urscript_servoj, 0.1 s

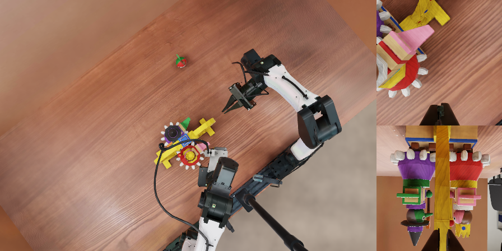R joints -8 104 69 -70 -61 73, 295 -137 162, -2 88 -47, -100 -1 1, 5. L joints -56 73 66 -60 -7 -11, 177 22 215, 33 -26 -91, -68 -74 -3, 0. Camera 253 65 1273, 7 -6 -100, -61 -79 0
servoj([-0.1325, 1.8080, 1.1966, -1.2154, -1.0654, 1.2815]) # right
rq_move(240) # right
servoj([-0.9843, 1.2785, 1.1553, -1.0516, -0.1221, -0.2004]) # left
rq_move(255) # left

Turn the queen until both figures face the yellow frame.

servoj([-0.1306, 1.7953, 1.1805, -1.2060, -1.0667, 1.2859]) # right
rq_move(239) # right
servoj([-1.0080, 1.3540, 1.1961, -1.0422, -0.2843, 0.0353]) # left
